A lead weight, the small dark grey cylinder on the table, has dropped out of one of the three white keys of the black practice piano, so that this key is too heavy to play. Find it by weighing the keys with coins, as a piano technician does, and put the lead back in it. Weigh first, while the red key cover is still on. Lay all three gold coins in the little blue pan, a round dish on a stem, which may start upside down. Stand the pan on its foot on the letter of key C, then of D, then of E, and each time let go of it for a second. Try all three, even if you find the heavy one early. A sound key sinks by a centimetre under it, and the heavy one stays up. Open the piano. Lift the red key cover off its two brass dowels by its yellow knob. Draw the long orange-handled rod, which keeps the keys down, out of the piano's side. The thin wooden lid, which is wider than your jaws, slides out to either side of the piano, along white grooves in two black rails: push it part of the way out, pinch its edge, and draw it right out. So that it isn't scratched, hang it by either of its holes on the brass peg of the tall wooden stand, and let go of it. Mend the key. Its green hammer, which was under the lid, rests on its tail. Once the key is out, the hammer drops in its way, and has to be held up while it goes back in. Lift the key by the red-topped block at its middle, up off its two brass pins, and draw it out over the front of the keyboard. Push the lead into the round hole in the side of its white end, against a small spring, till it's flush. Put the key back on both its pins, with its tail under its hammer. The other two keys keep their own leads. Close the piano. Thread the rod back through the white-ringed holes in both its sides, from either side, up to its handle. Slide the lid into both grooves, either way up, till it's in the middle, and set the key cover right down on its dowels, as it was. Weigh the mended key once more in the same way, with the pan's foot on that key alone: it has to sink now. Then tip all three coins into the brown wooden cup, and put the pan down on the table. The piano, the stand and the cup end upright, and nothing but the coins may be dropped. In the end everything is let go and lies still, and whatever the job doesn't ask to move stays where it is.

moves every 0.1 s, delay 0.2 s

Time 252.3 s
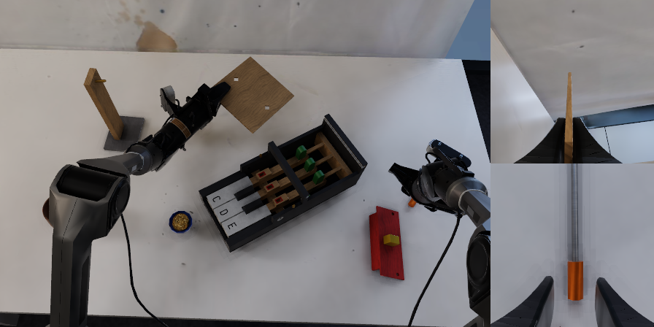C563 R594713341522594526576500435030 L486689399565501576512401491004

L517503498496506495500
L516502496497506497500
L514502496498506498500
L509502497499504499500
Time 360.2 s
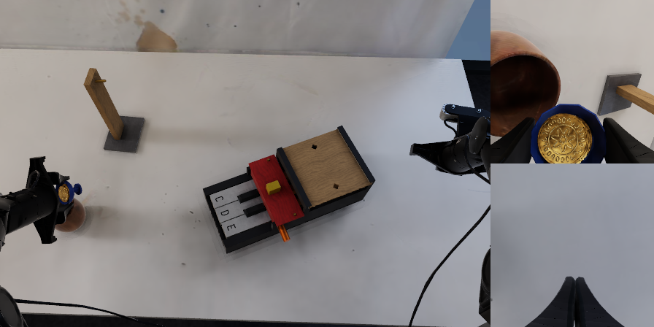C563 R598692348509596528597498475000 L402697336510581558490443581050

L501497503502491483500
L501497503503491483500
L501496503503491483500
L501496503503491483500
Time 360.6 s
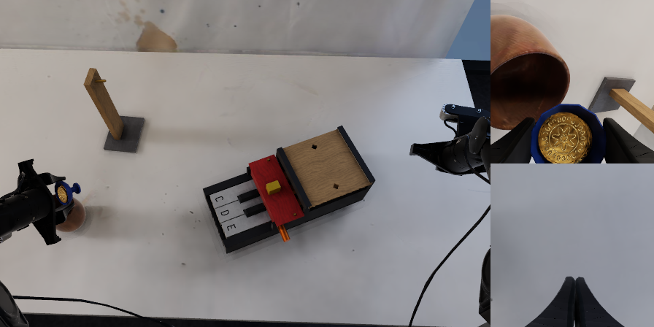C563 R598692348509596528597498475000 L401697335517578560471446579050

L502497502503492483500
L502497501503492483500
L502497501504493483500
L503498500505493483500
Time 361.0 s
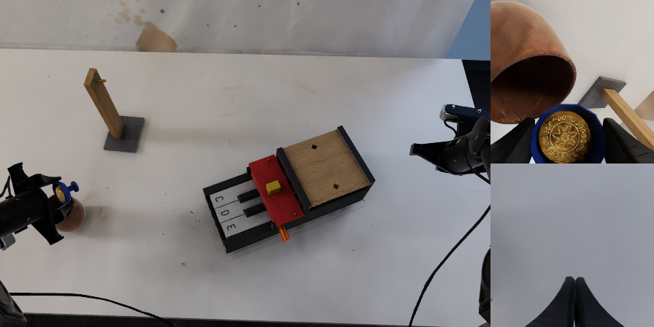C563 R598692348509596528597498475000 L401697335523574563454451574050

L503498500505494483500
L503498500506495484500
L503497500507496485500
L503497499508496486500
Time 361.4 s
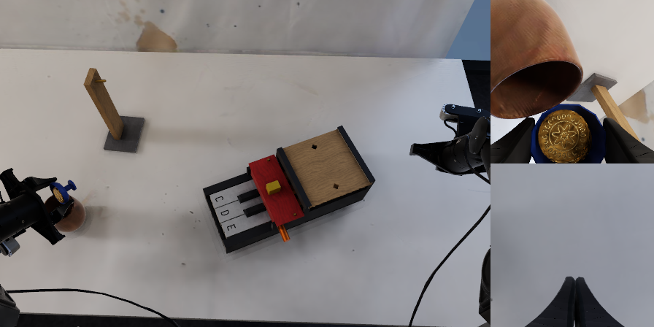C563 R598692348509596528597498475000 L400697335528568568440457567050

L503496499509496486500
L502496500509496486500
L502496500509496486500
L502495500509496486500
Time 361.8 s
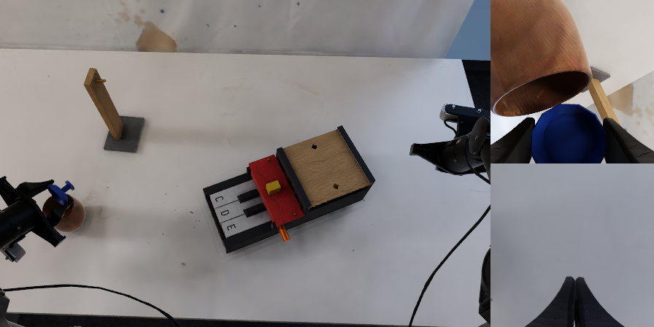C563 R598692348509596528597498475000 L399697335533559574430463561050

L502495499509496486500
L502495500509496487500
L502495500507498491500
L502494501505499494500
